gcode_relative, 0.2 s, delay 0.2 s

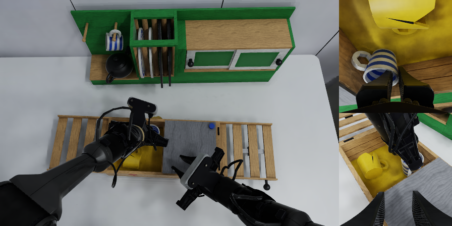R 243 -32 131, 54 64 -55, 76 -65 0, 28. L 361 61 47, 36 -15 -92, 38 93 -1, 8. Camera 137 -3 799, 35 -1 -94, -5 -100 0

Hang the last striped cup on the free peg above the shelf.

T2 G91 G1 X-2.9 Y4.2 Z19.4 A0.0 B0.0 C0.0 S0.0
